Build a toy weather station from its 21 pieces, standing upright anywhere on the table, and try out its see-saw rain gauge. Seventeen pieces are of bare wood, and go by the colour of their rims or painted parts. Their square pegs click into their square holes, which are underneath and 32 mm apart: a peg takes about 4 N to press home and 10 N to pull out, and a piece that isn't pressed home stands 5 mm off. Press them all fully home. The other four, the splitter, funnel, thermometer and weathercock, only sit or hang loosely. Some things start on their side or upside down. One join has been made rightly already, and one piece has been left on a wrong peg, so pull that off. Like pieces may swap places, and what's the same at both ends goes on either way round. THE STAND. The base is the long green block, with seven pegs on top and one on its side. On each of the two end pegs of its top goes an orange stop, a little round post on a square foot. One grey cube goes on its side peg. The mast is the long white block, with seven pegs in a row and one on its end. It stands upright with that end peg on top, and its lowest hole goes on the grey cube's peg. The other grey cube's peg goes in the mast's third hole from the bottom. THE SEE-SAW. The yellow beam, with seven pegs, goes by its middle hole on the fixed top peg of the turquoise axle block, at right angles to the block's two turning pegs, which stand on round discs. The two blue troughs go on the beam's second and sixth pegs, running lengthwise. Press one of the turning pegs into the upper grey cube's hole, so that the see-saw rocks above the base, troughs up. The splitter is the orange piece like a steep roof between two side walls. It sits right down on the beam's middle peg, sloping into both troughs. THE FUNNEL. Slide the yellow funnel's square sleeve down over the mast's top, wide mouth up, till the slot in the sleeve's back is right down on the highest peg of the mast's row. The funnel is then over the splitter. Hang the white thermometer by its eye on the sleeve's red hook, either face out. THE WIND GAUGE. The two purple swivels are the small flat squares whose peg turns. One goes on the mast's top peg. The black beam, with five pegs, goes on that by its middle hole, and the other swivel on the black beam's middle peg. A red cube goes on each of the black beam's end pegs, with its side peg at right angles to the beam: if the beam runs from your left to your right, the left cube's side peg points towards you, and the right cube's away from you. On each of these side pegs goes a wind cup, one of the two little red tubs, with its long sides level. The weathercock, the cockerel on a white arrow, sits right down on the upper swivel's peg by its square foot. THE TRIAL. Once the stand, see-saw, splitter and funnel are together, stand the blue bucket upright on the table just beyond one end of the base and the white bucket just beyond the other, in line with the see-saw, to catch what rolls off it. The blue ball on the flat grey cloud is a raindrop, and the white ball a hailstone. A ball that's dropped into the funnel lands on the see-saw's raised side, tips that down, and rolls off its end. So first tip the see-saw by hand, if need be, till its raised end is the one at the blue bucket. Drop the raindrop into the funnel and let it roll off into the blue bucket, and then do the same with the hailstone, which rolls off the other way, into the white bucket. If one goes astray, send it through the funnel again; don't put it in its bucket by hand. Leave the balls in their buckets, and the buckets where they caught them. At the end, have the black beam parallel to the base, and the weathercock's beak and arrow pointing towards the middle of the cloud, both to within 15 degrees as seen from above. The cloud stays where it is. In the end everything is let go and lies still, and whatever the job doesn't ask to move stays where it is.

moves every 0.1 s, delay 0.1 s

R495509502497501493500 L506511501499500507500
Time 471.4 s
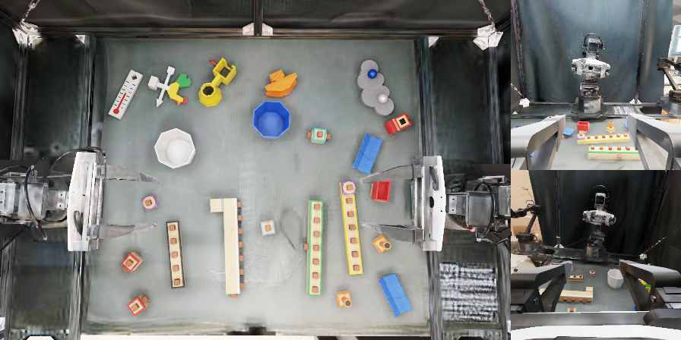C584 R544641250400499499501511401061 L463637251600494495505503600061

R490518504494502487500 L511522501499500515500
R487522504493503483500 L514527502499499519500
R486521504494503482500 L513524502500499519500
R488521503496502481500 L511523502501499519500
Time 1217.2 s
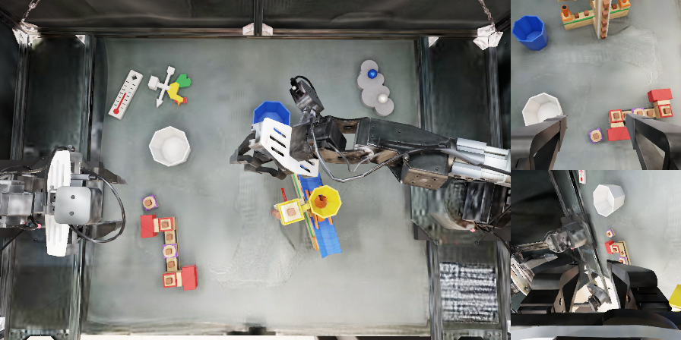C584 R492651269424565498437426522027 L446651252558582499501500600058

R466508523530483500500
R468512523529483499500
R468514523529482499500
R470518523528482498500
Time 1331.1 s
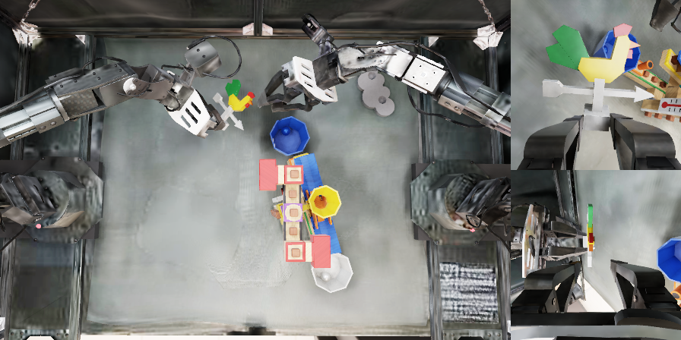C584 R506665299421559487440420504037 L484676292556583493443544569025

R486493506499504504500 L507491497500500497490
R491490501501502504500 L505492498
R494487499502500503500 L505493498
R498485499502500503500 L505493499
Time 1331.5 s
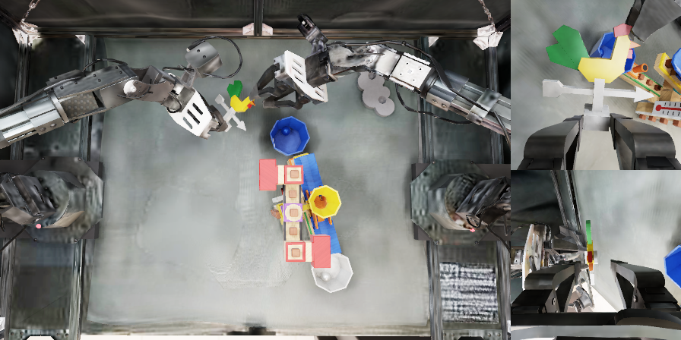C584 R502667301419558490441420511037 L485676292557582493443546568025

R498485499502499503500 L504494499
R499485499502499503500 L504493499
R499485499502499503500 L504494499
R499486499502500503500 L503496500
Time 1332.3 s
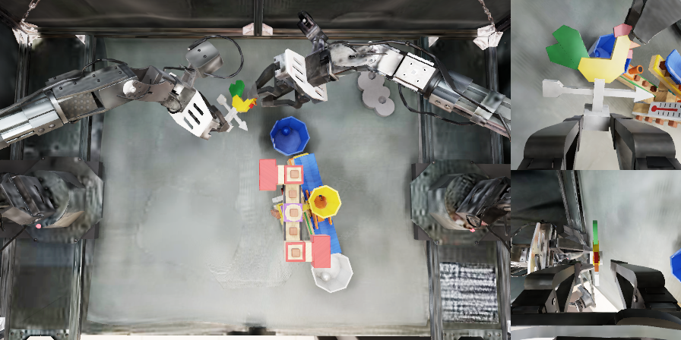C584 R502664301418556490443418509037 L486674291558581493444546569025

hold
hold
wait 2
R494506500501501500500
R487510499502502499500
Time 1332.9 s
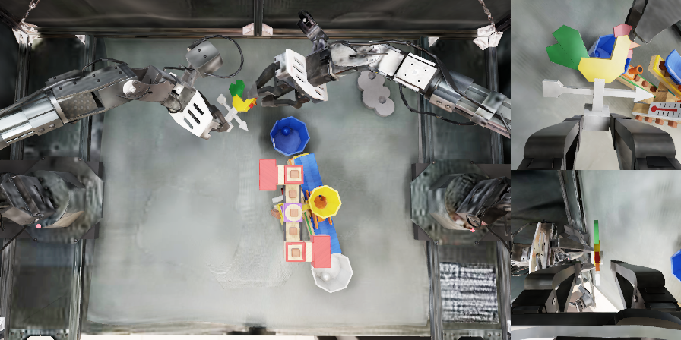C584 R501663301418556491443418509037 L486674291558581493444546569025

R481516497502502499500
R478521496501503499500
R482519497
R486515499
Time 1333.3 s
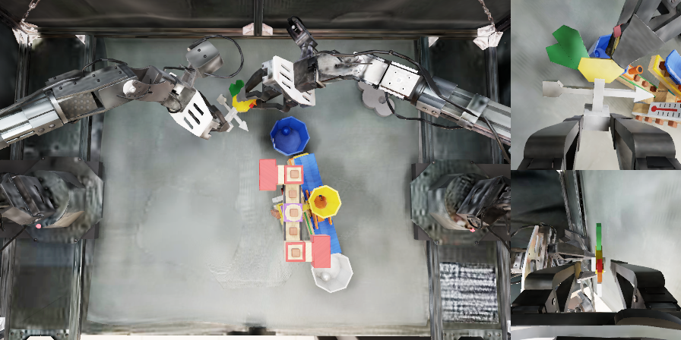C584 R495667300417556495444418508037 L486674291558581493444546569025

R492510499499500499463
R497508500499500499463
R499506500500500499478
R498504499499500499491
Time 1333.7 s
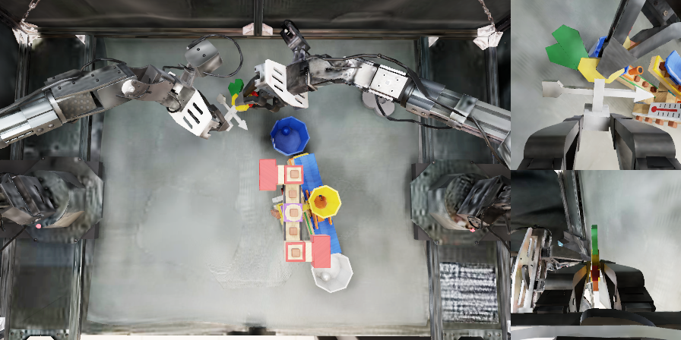C584 R493669300417556496444418508010 L486674292558581493444546569025

R498504499499500499491
R499504499499500499491
R499504498
R499504498
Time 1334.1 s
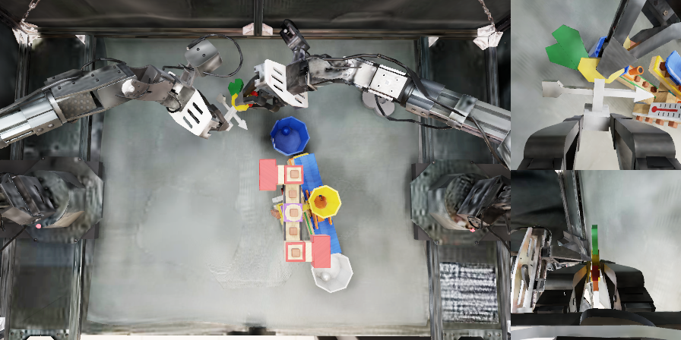C584 R493669301417556496444418508010 L486674292558581493444546569025

R499504498
R499504498
R499503498
R499503498
R499503498
R499503498
R499503498
R499503498
R499503498
R499503498
R499503498
R499503498
R499503498 L501500500500500500527
R499503498 L501500500500500500527
R499502499 L500501499500500500518
L499501502
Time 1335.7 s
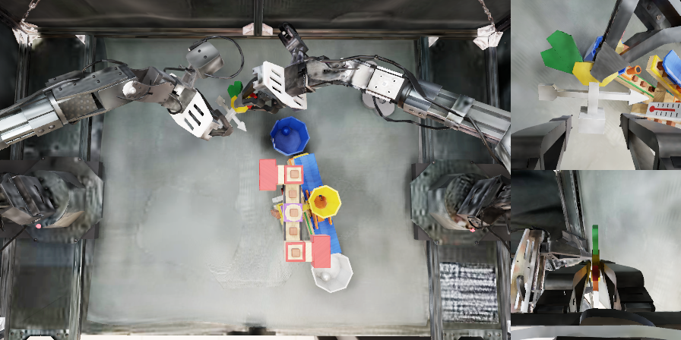C584 R493670300418557495443418509009 L487673291559581493444547569049

R501499502 L498501503
L498501503
R501499501 L498501502
L495497502
R501499501 L492492502
R501499501 L488484503
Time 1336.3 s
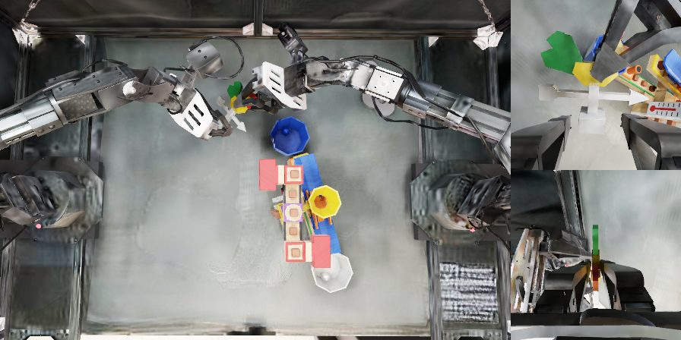C584 R493670300418557495443418508009 L486674291558581493444546569050

L485478503
L485478503
L488480503
L493487501
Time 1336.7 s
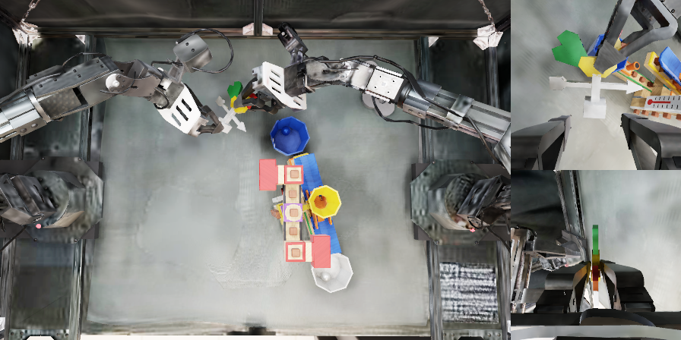C584 R493670300418557495443418508009 L482668291558581493444546569050

L496492501
L499495501
L499496501
L499496501
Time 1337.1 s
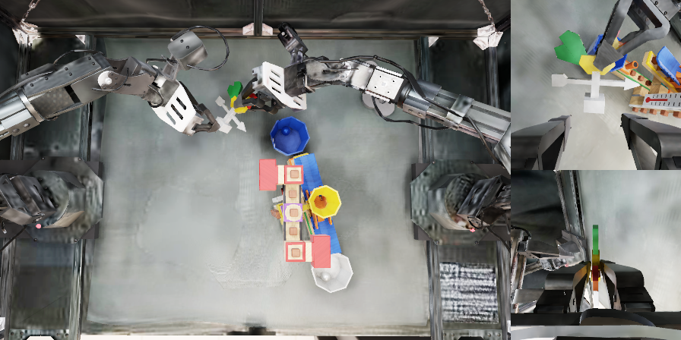C584 R493670300418557495443418508009 L480666291558581493444546569050

L499496501
L500497501
L500498501
hold
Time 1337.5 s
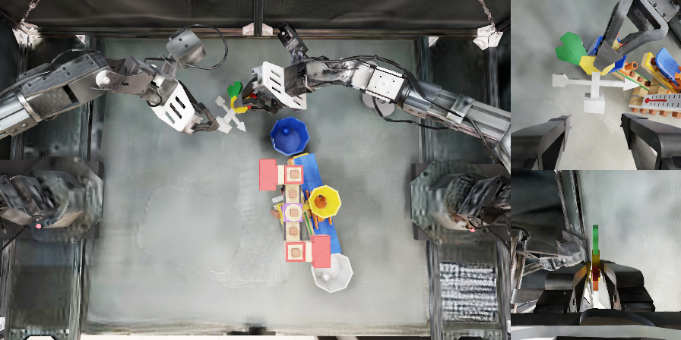C584 R493670300418557495443418508009 L480666292558581493444546569050

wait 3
R499491497502498501491 L495502495501502501500
R498482494504497503491 L490505490502504502500
R496473487507493504491 L483502481504509503500
R492469480510489504491 L480500475506512503500
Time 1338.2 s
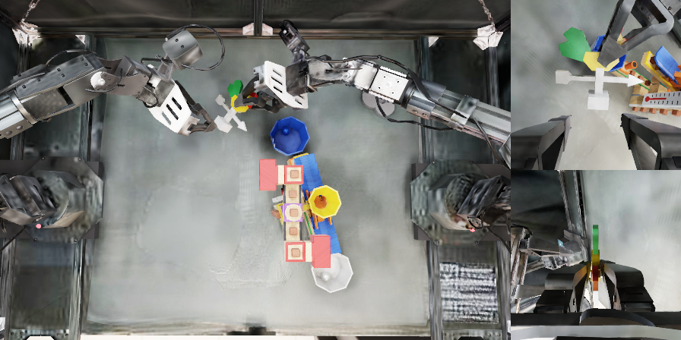C584 R493667299417556495444417506009 L478665291558581494445545571050

R489463470514484503491 L475494466510517503500
R489459462517480503491 L472490461513520502500
R492453456521478504491 L465489454516523502500
R494449452524476504491 L460490450517524502500
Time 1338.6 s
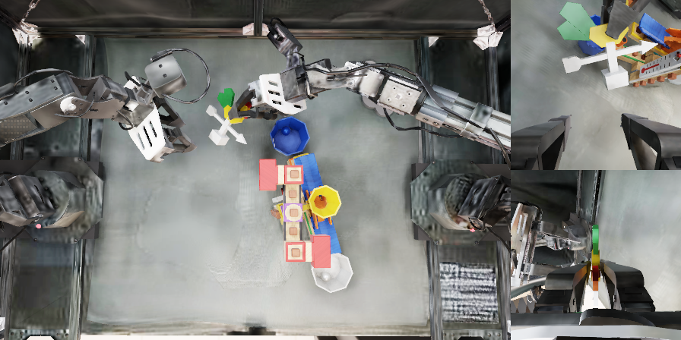C584 R490655289417555489448417482009 L470660281557582494460534585050

R498448451526476504491 L459493450517523502500
R502451451527476503491 L461495452516521501500
R507455454527477503491 L466497458514517501500
R510459455528477502491 L469499463512515501500
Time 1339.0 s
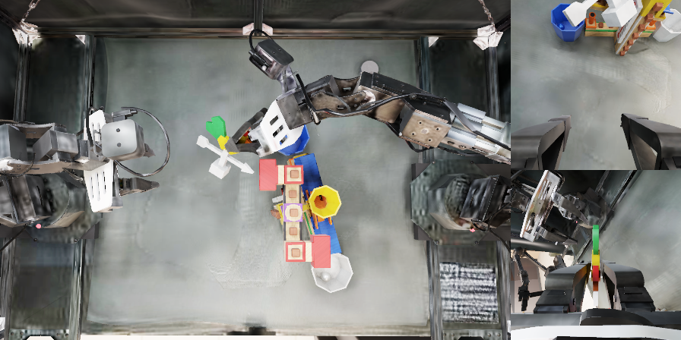C584 R491638272419556482461426445010 L456653264557582497484515598050

R516463458528479501491 L475501471510512501500
R520468461529480500491 L479503477509510501500
R526473466529481498491 L485505484506507502500
R530478470530482497491 L490507488505505502500
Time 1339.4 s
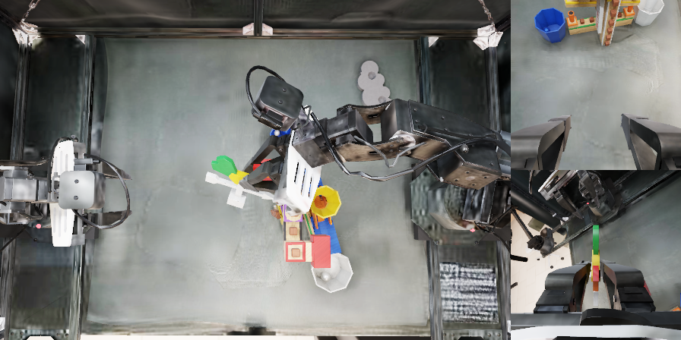C584 R497626258424563482479451416010 L447650254560580498498504600050

R533485477527485496491 L495509494503502503500
R533490482525488496491 L499510497502502503500
R531498489522490495491 L500510499501501504500
R530506493520492494491 L501511500501500504500
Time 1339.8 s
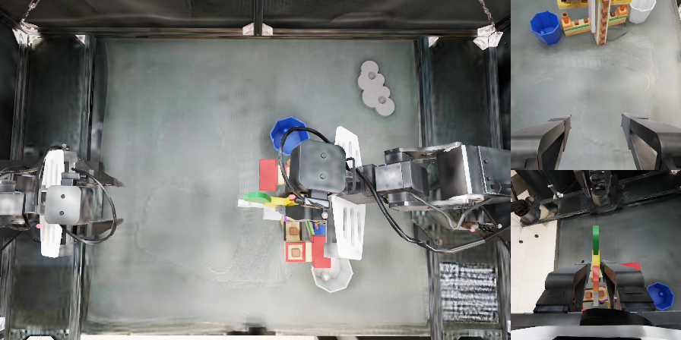C584 R510620250429570491494481402010 L445649251561580498501501600050

R522519495514494494491 L501510501501500504500
R514528494509496494491 L501510500501501504500
R505529496505498496491 L501508500
R500525496502499497491 L501506500
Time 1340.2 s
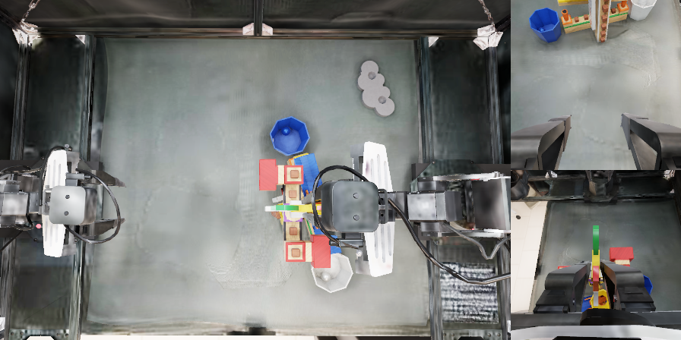C584 R518624248433574498500497400010 L445650251559581499501501600050

R497517497 L500503500
R496512497
R497509498
R497508498
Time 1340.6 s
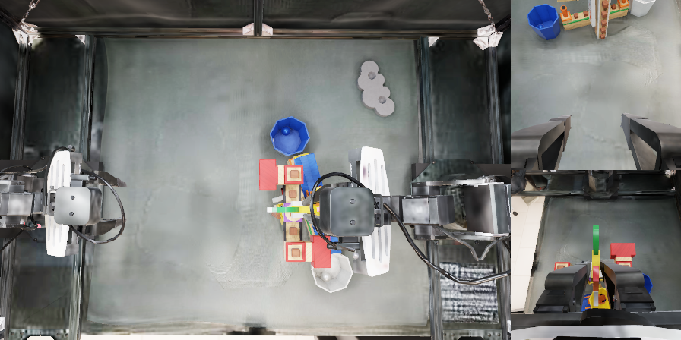C584 R519627248433574499500498400010 L446652251558582499502500600050

R497507497
R497506499
R498503499
R499502500
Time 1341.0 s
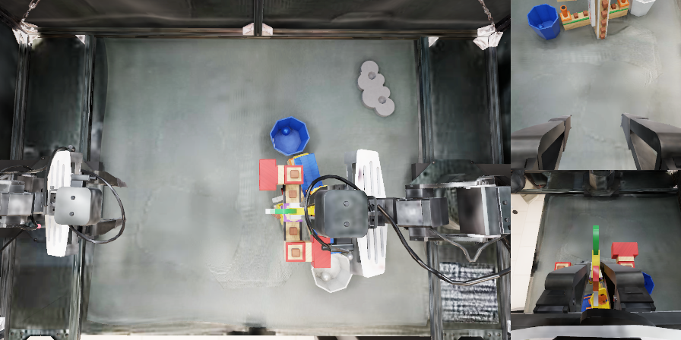C584 R518628247434575498500498400010 L446652251558582499502500600050

hold
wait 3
R501500498
R501500497
R501501497
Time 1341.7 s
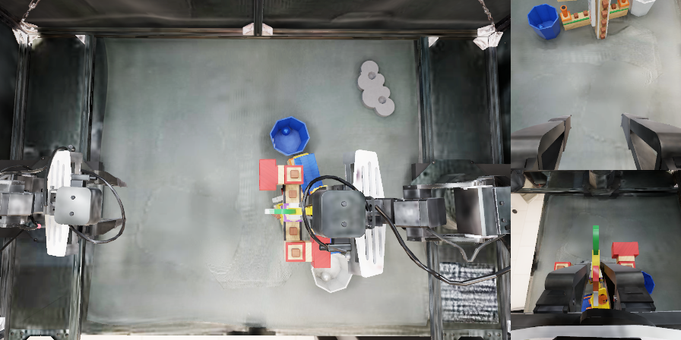C584 R518629247434575499500498400010 L446652252558582499502500600050

R501502499
R501503500
R500502500
R500502500
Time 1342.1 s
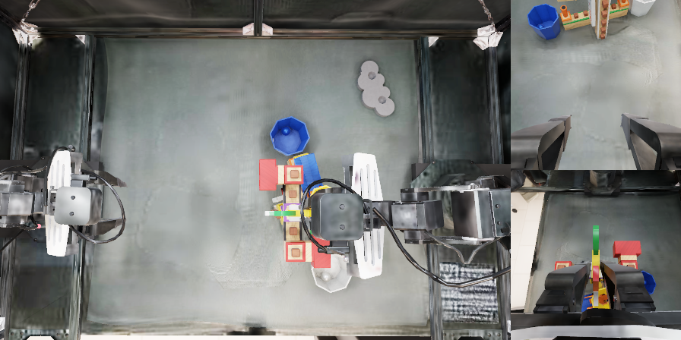C584 R518630247435576498500498400010 L446652252558582499502500600050

R501501500
R501503500
R501502500
R502502500
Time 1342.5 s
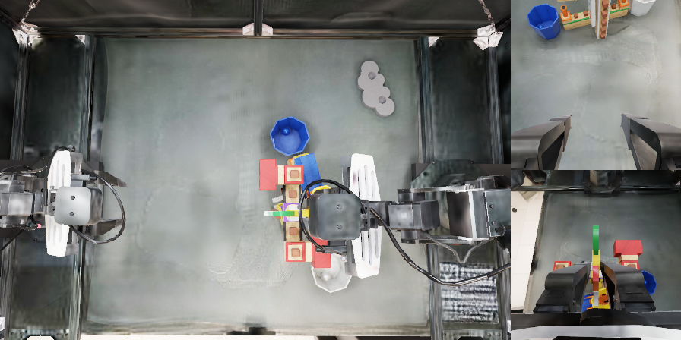C584 R518632247435576498500498400010 L446652252558582499502500600050

R502501500
R503503500
R503504500
R502504500
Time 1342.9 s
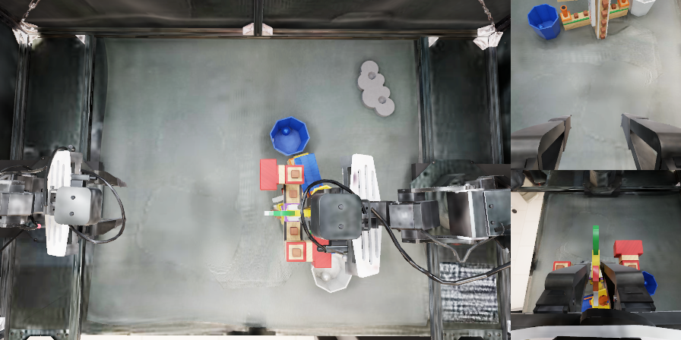C584 R518632247434575498500498400010 L446652252558582499502500600050

R500505500
R499503500
R499504500
R499503500
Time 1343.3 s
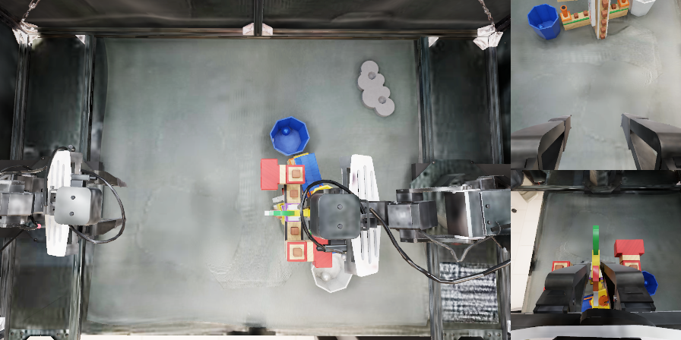C584 R518634247434575498500498400010 L446652252558582499502500600050

R500503500
hold
hold
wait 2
R499496500500492501491
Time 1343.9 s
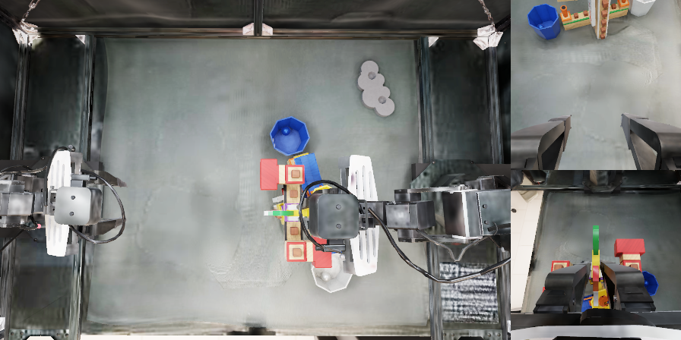C584 R518634247434575498500498400010 L446652252558582499502500600050

R498493500501484502491
R498493503500481502491
R498493503499480501491
R498493502498480501491
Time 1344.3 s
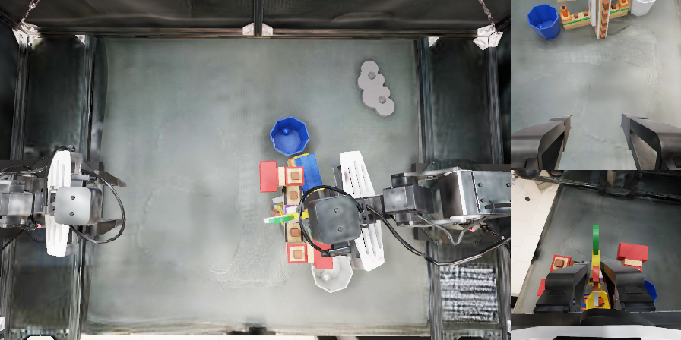C584 R518634246435575487521500402009 L446652252558582499502500600050

R498493502499480501491
R498493503499480502491
R498493502499479502491
R498493502499479501491
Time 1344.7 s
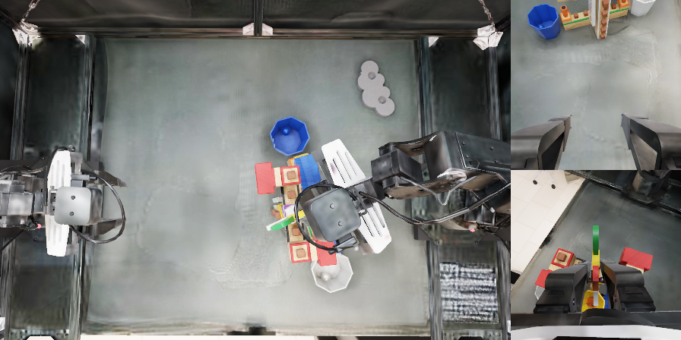C584 R518634246441575470546500411010 L446652252558582499502500600050

R499494501499479501491
R499493501499479501491
R499493501499479501491
R500496501498486500491
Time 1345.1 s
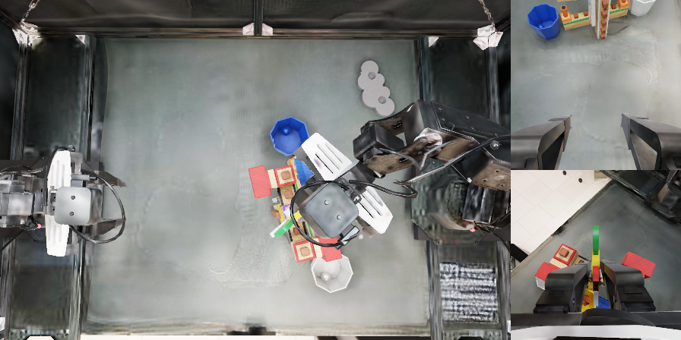C584 R517634246452576456568500426010 L446652252558582499502500600050

R501499501498494500491
R501499501
hold
hold
